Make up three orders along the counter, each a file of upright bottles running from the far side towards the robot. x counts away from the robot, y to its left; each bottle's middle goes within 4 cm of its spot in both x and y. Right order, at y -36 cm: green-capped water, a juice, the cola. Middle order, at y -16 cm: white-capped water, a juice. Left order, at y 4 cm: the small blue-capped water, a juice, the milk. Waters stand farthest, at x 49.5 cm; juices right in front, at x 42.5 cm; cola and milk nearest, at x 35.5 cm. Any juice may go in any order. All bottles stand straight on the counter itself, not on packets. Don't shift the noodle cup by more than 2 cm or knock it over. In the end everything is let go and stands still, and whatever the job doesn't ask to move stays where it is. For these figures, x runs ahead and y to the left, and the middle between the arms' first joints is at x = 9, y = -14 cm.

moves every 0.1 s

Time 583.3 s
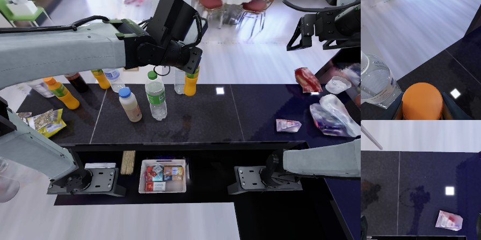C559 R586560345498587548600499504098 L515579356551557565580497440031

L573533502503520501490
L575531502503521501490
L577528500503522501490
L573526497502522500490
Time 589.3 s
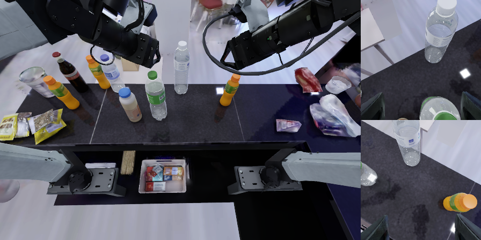C559 R535565339467578553585500553060 L477571349532572561588501453070

R427515491504483503500 L416480496496478499500
R426518491503483502500 L418479495497479498500
R425519490503482502500 L420477494498481498500
R431518491502483502500 L423474493499483498500
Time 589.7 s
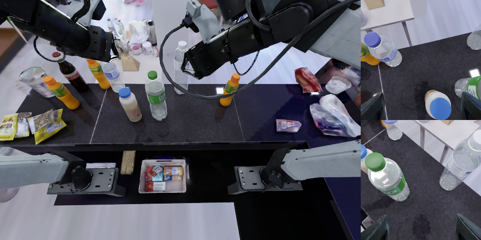C559 R508568336450572548570500572060 L447569346513579560598501478070

R438519491502484501500 L424473492499485498500
R455514493502487501500 L425474491499486498500
R467508493502489501500 L426476491499488498500
R482502495501493501500 L436477493499491499500
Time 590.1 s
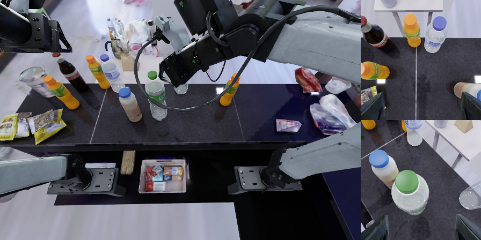C559 R491573335444571542560500580060 L415562341498583556600500505070

R489500495501495501500 L444480496499493499500
R492498496501496501500 L462485500500497499500
R493497496501497501500 L474487501501499499500
R494498496501497501500 L489489501
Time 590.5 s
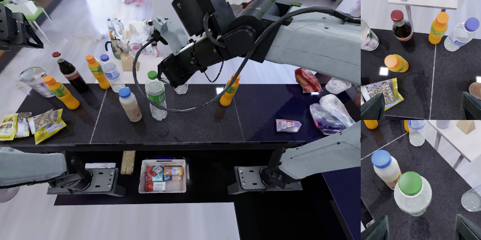C559 R490574335443571542558499581060 L401560339494585553599499512070

R494498497 L495490502503501500500
R495498498 L498492502503501500500
R497499498 L498492501
R498499499 L498492501
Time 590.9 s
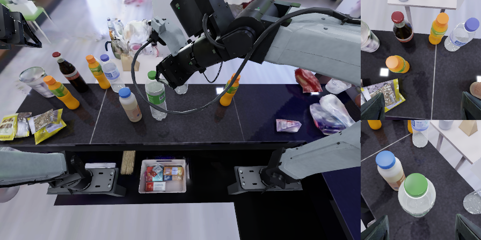C559 R489573334442570541557499582060 L401559340495584554599499510070

L498492501
L498494501
L499496501
hold
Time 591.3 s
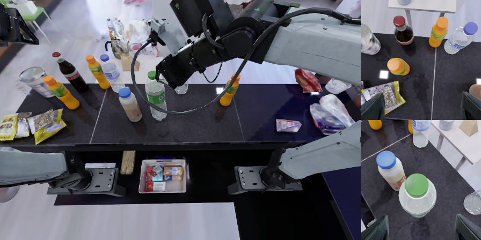C559 R489573334442570541557499583060 L401558340495583555599499511070

hold
hold
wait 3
R497501502
R494503503
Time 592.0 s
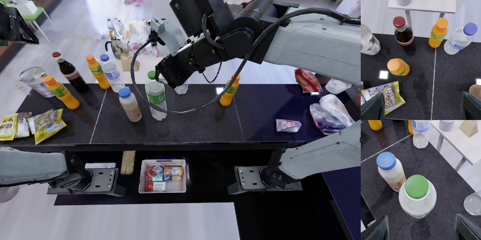C559 R489574334441570541556499583060 L401557340495583555599499511070

R487511506
R481516509
R480521511
R481522512
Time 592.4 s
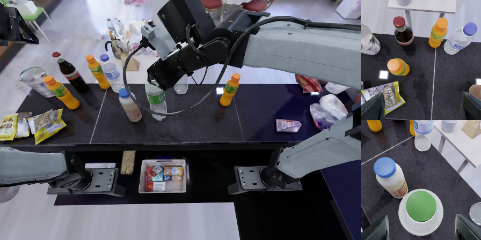C559 R482579337441570540556499583060 L401557340495583555599499511070

R486515509
R491510507
R496503504
R498498503
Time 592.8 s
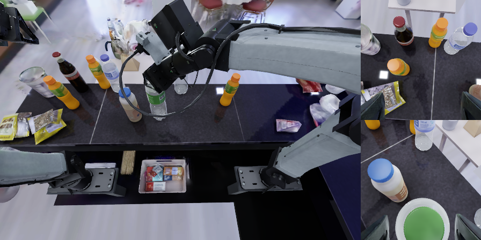C559 R479583339441570540555499583060 L401557340495583555599499511070

R500497502
R500497502
R500498502500502501460
R500498502500502501460
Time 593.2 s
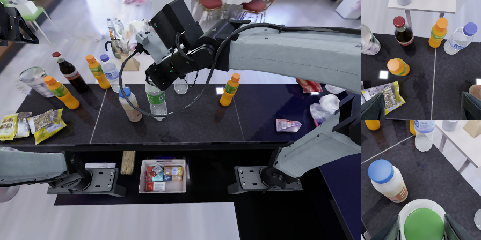C559 R479583339441570540555499583034 L401557340495583555599499511070

R500498502500502500462
R501499501500501500473
R501499501500501500473
R501499500500501500473
R499489501500501502490
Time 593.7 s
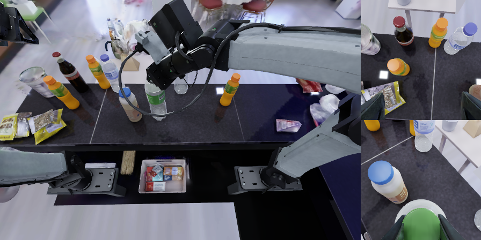C559 R479583339441570540556499583028 L401557340495583555599499511070

R497479503502501503490
R496466503502500504490
R496454503504500505490
R498458502504500505490
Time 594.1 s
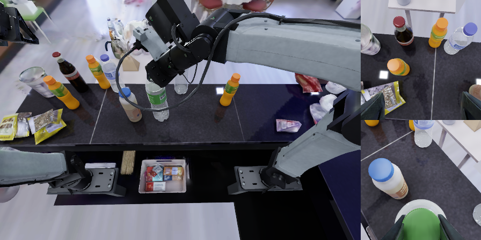C559 R479582339444574538556500583028 L401557340495583555599499511070

R499465501503500505490
R500475500503500503490
R500481500503500503490
R498479502504500505490
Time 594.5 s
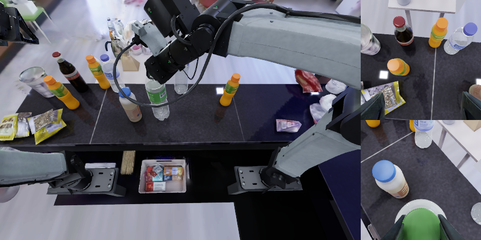C559 R479579338445574538556500583028 L401557340495583555599499511070

R498477503504500506490
R498477503504500506490
R498477503504500506490
R498478503504500505490
R499480502504500505490
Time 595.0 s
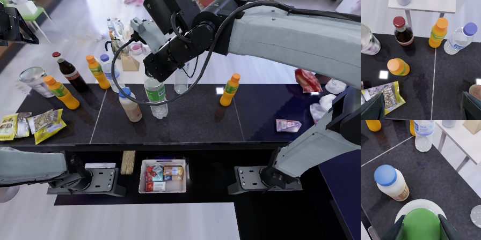C559 R479577339444573538556500583028 L401557340495583555599499511070

R500485501503500503490
R502490500
R503492499
R503493499
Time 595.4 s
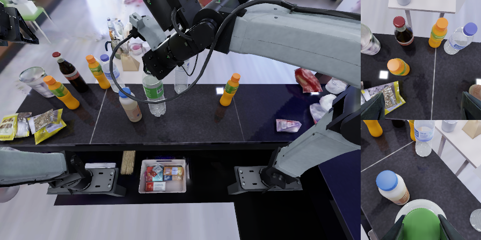C559 R478574339442571540556500583028 L401557340495583555599499511070

R503494499
R502497500
R502500500
hold
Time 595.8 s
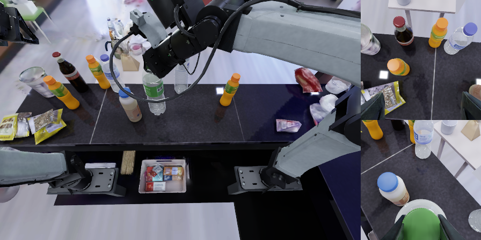C559 R478573339441570540556500583028 L401557340495583555599499511070

hold
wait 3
R505498502500501500490
R511495505500503500490
R528498511499508499490
